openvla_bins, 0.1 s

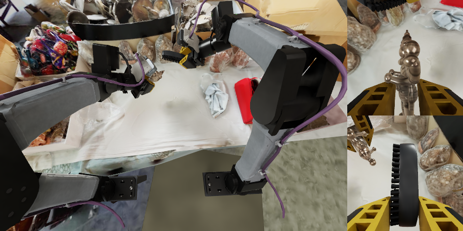R 32 -229 537, -79 8 61, 4 -98 18, 30. L -95 -136 534, 60 -21 77, 55 81 -21, 25. Camera 568, 2 -38 -93

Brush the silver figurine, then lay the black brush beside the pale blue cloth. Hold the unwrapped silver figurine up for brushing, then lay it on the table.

128 130 127 128 128 128 64 130 128 127 129 130 132 39
